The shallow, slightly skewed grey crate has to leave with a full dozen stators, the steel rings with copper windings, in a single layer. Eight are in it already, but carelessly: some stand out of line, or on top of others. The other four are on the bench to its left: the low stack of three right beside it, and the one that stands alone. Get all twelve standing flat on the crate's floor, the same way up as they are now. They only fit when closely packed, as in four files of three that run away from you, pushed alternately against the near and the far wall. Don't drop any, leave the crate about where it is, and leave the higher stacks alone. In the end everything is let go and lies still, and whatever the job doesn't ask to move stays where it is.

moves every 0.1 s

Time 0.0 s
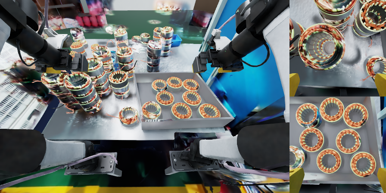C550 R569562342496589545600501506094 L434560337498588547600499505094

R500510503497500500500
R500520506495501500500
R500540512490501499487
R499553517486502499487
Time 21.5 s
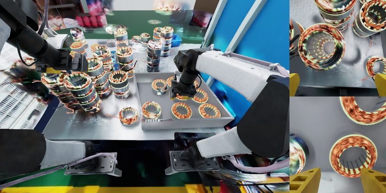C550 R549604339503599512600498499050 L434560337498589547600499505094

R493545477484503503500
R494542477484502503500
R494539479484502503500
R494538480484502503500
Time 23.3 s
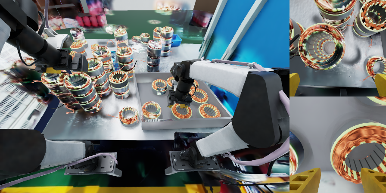C550 R548616333500600499600499496050 L434560337498589547600499505094

R501530498
R502535497
R502529497
R502522497
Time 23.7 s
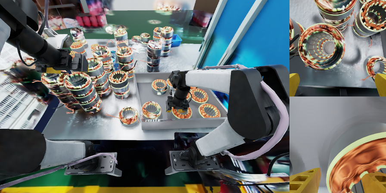C550 R548627333501600498600499496050 L434560337498589547600499505094

R502511499
R501504500
hold
hold
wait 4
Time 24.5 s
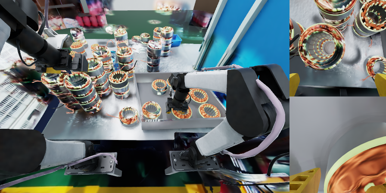C550 R548629332501600498600499496050 L434560337498589547600499505094

R501500501500499500460
R501500501500499500460
R501500501500499500472
R502500501500499500475
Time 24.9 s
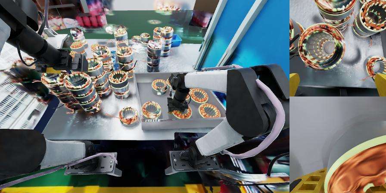C550 R548629332500600498600500496026 L434560337498589547600499505094

R501500501500499500475
R500500500500499500475
R500489500
R500478500
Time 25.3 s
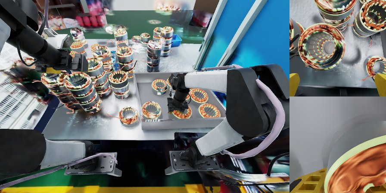C550 R547629332500600497600500497026 L434560337498589547600499505094

R500472503
R500466508503501499490
R500468517508501499490
R501471520510501499490
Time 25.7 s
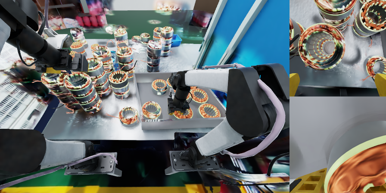C550 R547627328499599490600501498026 L434560337498589547600499505094

R502475519510501499490
R502475519510501498490
R502475519510501498490
R502475519510501498490
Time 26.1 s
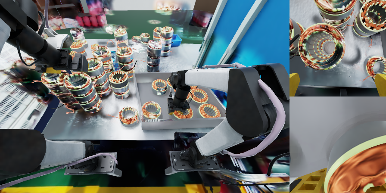C550 R547626328499599489600501498026 L434560337498589547600499505094

R502478519510502498490
R503482515509501498490
R503488509506502498490
R503495503502501499490
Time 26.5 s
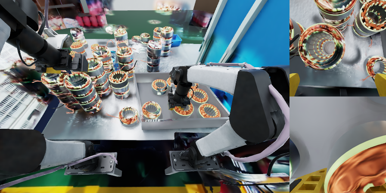C550 R547621333500600497600500498026 L434560337498589547600499505094

hold
hold
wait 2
R509503505
R518506508501499500490
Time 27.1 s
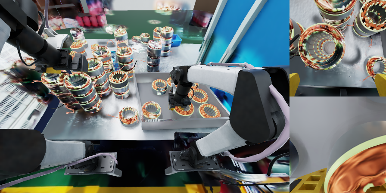C550 R549621333500600497600500496026 L434560337498589547600499505094

R529510511500497500490
R534513513500495500490
R531518515498493499490
R525522516497493499490
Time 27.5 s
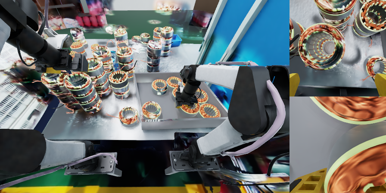C550 R559623337500600499600500495026 L434560337498589547600499505094

R515527513497493500490
R509529510498494501490
R505529508499495501490
R504530507501495500490
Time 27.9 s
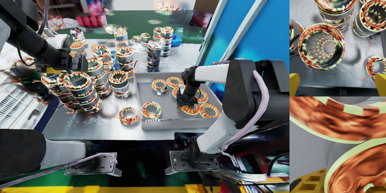C550 R561628338499600495600500496026 L434560337498589547600499505094

R504526507502495500490
R504520506502495499490
R504520506502495499490
R504520506501495499490
R504520506501495499490
R504520506502495499490
R504520506502495499490
R504520506501495499490
R503511503500497499518
R501501500500500499518
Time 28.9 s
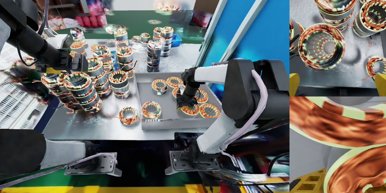C550 R562628340501600498600499496035 L434560337498589547600499505094

R501501501500500499515
R496509488495499503500
R494508484492499505500
R492501482491499505500
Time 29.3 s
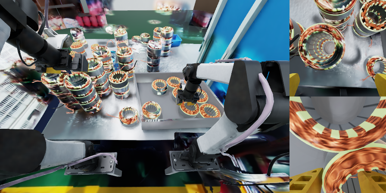C550 R563623343505600503600495496043 L434560337498589547600499505094

R489485485492501506500
R487475488493503506500
R474481492494513506500
R462493494495522506500
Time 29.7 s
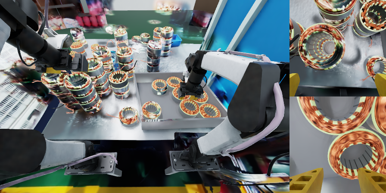C550 R563610343505600504600495491043 L434560337498589547600499505094

R443509493494536507500
R433518492493547507500
R428523493492556507505
R428528492489561507505
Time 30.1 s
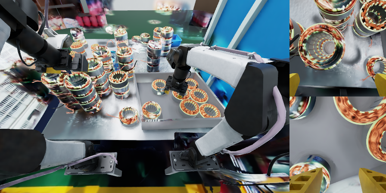C550 R541604346502600510588503452047 L434560337498589547600499505094

R430532491488563506500
R432533490487564505500
R442533489487557504500
R452535488487550503500
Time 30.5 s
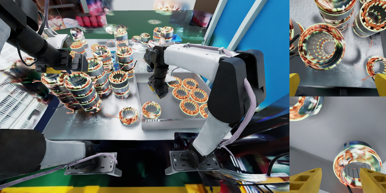C550 R520605348500600510550509414048 L434560337498589547600499505094

R469540486487536501500
R481544484486524500500
R491543484486514499500
R495539484487507499500
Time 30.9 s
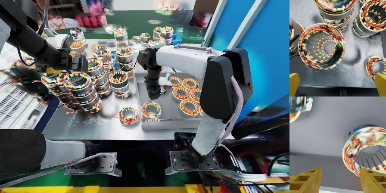C550 R514607348500600509526509404048 L434560337498589546600499505094

R496537483487503499500
R496537483486501499500
R496537482486500498500
R496537482486499498500
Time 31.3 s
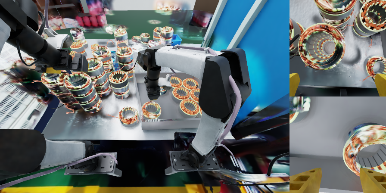C550 R514609348500600507523507403048 L434560337498589546600499505094

R497533483488499499500
R500524485490499499500
R501513490494499499500
R501506495
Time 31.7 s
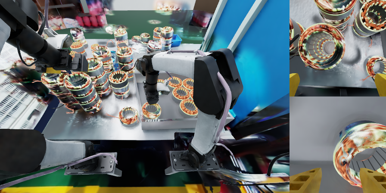C550 R513615344500600498524498403048 L434560337498589546600499505094

R501503497
R502502498
R501502499
hold
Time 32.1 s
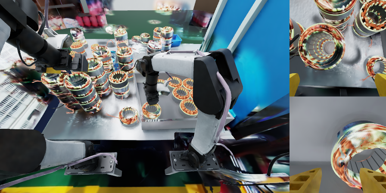C550 R513616344501600497524497403048 L434560337498589546600499505094

hold
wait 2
R499509500
R498517498
R498527498
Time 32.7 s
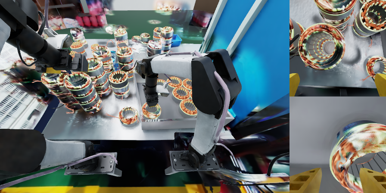C550 R513619343501600497525497403048 L434560337498589546600499505094

R499532499500500500500
R501528500
R502521499
R501510500
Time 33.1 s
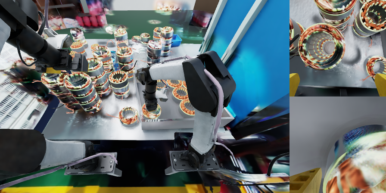C550 R513629342501600497525497403048 L434560337498589546600499505094

R500503501
R500500502
R500499503
R500499502
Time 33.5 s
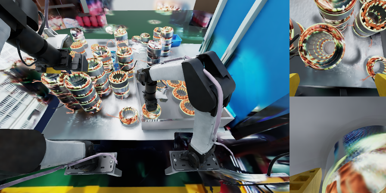C550 R513629342501600497525497403048 L434560337498589546600499505094

hold
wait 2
R500499501501501500460
R500499501501501500460
R501499501501501500473
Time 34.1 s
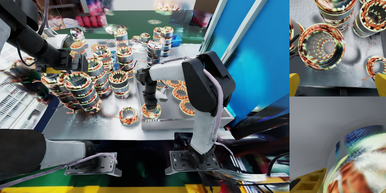C550 R513629343501600498525497403028 L434560337498589546600499505094

R501500500500501500473
R501500500500501500473
R501489500
R501479500
R499472502
R498465502
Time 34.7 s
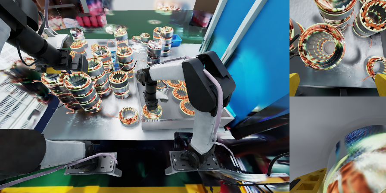C550 R515629340504600493525493403028 L434560337498589546600499505094

R494467508504501503490
R489468515507501506490
R488470516508501506490
R489471514508501506490
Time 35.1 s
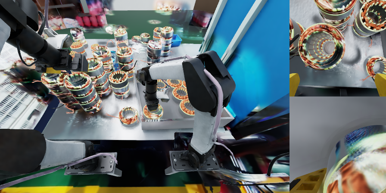C550 R515628340505600492525491404028 L434560337498589546600499505094

R490471514507501506490
R490471514507501506490
R490473512507500506490
R493479508506500505490
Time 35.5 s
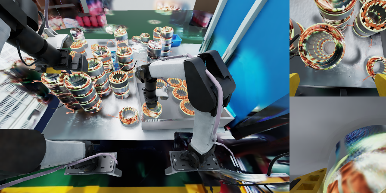C550 R513625342503600495525495403028 L434560337498589546600499505094

R496483504504500504490
R497486503503500503490
R497491503502500502490
R498496502
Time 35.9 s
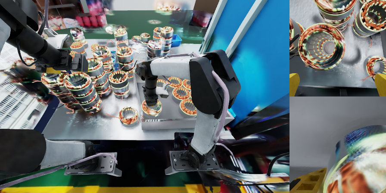C550 R513621343501600499525498403028 L434560337498589546600499505094

hold
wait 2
R509501500
R518501500500501500490
R533503499
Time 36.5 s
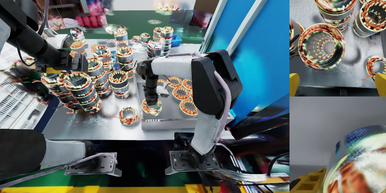C550 R514619344499600500523500403028 L434560337498589546600499505094

R547507498499501499490
R555512495498500498490
R555515493497499497490
R549517488497497497490
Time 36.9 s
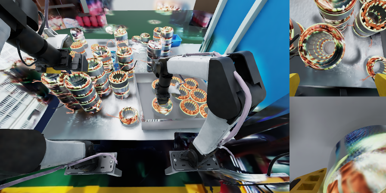C550 R529619345498600501518501402028 L434560337498589546600499505094

R544518483497496498490
R537520478497496498490
R533522475496496498490
R527525476496496498490
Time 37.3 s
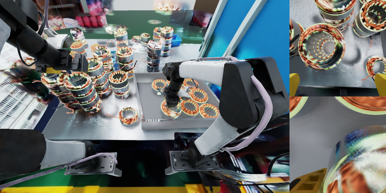C550 R541621341498600502518502402028 L434560337498589546600499505094

R525528478496496498490
R518532482495496498490
R512535485495496498490
R508535487495497498490
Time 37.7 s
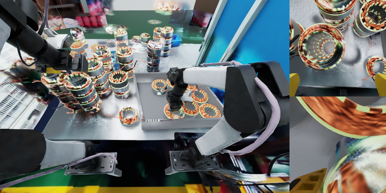C550 R544626339497600504520504402028 L434560337498589546600499505094

R508534487494498497490
R509530486493498496490
R509526486492499496490
R509525485492499496490
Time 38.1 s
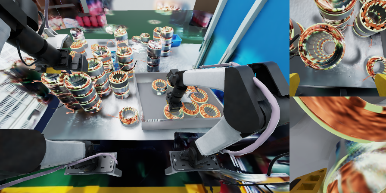C550 R544628339496600505520506402028 L434560337498589546600499505094

R509525485492499496490
R509525485492499496490
R509525485492499496490
R510524485491499496490
R510522485491499496490
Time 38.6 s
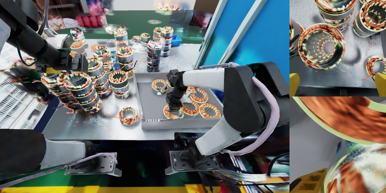C550 R544628339496600506520506402027 L434560337498589546600499505094

R510522485491499496490
R505511493496499498518 L508500493499500500494
R501500501500500500518 L515500487497500500495
R501500501500500500515 L530506475494500500486
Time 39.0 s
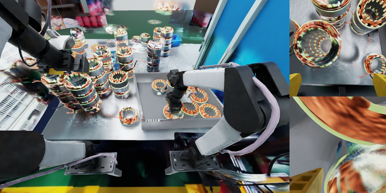C550 R544628340496600506520507402043 L437561335500590544600498503086

L540510467493500501489
R501494500 L542525468490499501485
R501484498497500499500 L539538473488496501490
R504464500497497498500 L531557485485494502490
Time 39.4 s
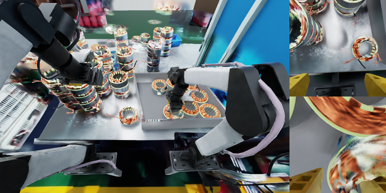C550 R544623339496600505521505402043 L453570325503595532600498496067

R506449502499494498500 L526566496485493502494
R517446507503479494509 L522571501485493502492
R529450508504465490509 L522574502484494502494
R540459506505453486512 L522574502484496503493
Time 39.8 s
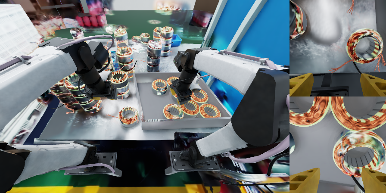C550 R549604340499600507539507408054 L462594327501599517600499499056

R544465506506446484509 L522571501484497502495
R545467505508441483512 L519560499486497502495
R545467504508439483508 L516551498487498501500
R545466503509438484512 L513536497491498500500
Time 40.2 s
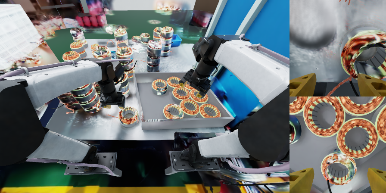C550 R564590342505598521580509440070 L468613329498600503600502501051

R543467503509437485509 L510526496493499500500
R539467504510436488512 L507515495495499500500
R534468504511435491508 L504509496
R529470506511436495511 L503506496
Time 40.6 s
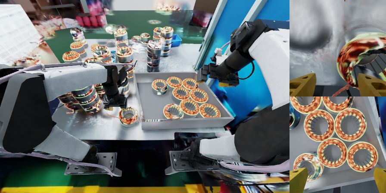C550 R581577341501593536599503489086 L469617328498600499600502502051

R524472508512437498507 L503505496
R516482512510446500506 L503505496
R509490514510456501500 L503505496
R500497513507470502500 L502504497
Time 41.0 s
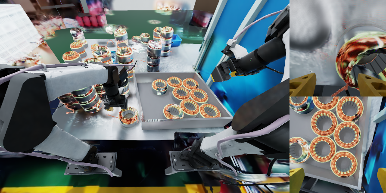C550 R588568342485590541594499534093 L470618328498600498600502502051

R497502511505481502500 L501503498
R496506509502489503500
R498508507500494504500
R500508507499497505500
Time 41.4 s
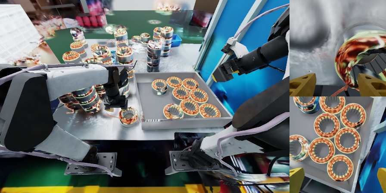C550 R588567343481588543589497545093 L470618327498600498600502502051

R500509506498498505500
R500508505498499504500
R499504503
hold
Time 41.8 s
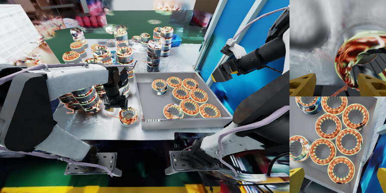C550 R588569344478588542589500546093 L470618327498600498600502502051

hold
hold
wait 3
L503508498501503500500
L506517497501505500500
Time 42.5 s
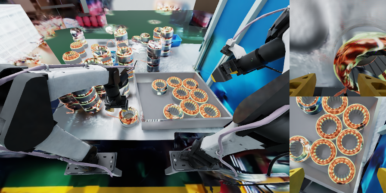C550 R588569344477588542589501546093 L471620328499600499600501501051

L505527495500505500500
L503533496499504501500
L500528496498503501500
L499521496
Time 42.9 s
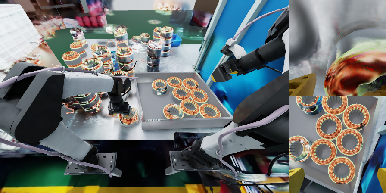C550 R588569344477588542589501546093 L472630327499600499600501498051

L499510498
L499504499
hold
hold
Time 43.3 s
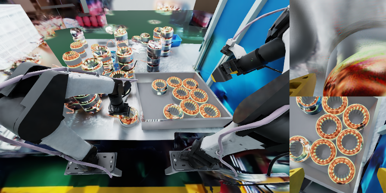C550 R588569344477588542589501546093 L472632326498600498600501498051

hold
L500499501501501500460
L500499501501501500460
L499499500500501500470
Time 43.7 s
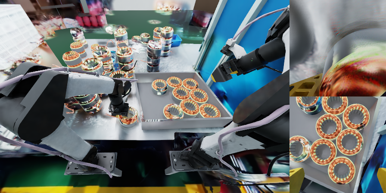C550 R588569344477588542589501546093 L473632326500600498600500497026

L499499500500500501474
L499499500500500501473
L499499500500500500473
L499491500
L499483500
L500466502
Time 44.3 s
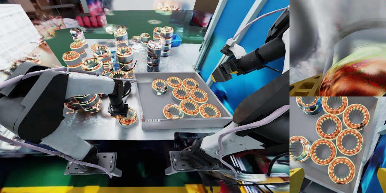C550 R588569344477588542589501546093 L471632324496600495600504496026

L503449507503500498490
L509433516508500495490
L516421528514500491490
L518420532517500489490
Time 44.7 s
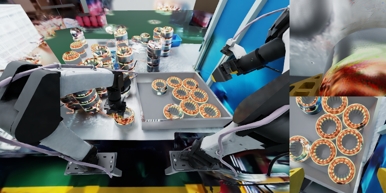C550 R588569344477588542589501546093 L469620321490599486599509495025

L516426526516500489490
L513441519513500491490
L510450515512500491490
L510459514512500491490
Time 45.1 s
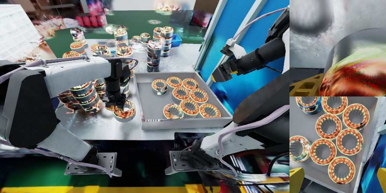C550 R588569344478588542589501546093 L470610323491599488600508495025

L510463514512500491490
L510466514512499491490
L510466514512499491490
L510466514512499491490
